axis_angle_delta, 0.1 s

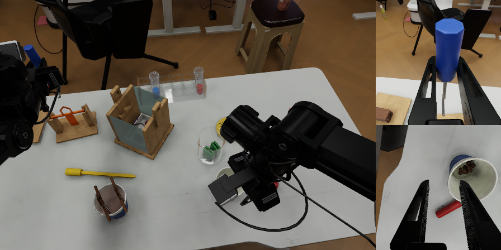R 227 -126 148, -5 23 -97, 95 31 2, 32. L 588 299 257, 98 10 -15, 11 -99 0, 20. Camera 74 13 688, 54 -9 -84, -16 -99 0

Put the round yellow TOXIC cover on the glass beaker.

right position: 0.2 -0.2 0.0; rotation: 0.18 0.28 -0.94 0.3; gripper: 3.3
left position: 0.0 0.1 -0.1; rotation: -0.04 -0.86 0.50 0.2; gripper: 0.0
